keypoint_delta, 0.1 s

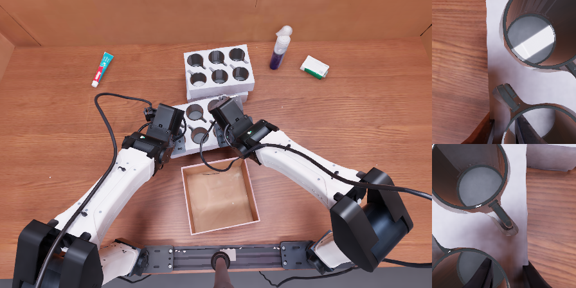R 41 696 298, -12 85 52, 97 -1 24, 19. L -142 698 255, -8 90 43, 98 -1 20, 15. Camera 795, 0 94 33, 100 0 0

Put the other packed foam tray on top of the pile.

R502491502511496509489496502 L500494501489496505502496507
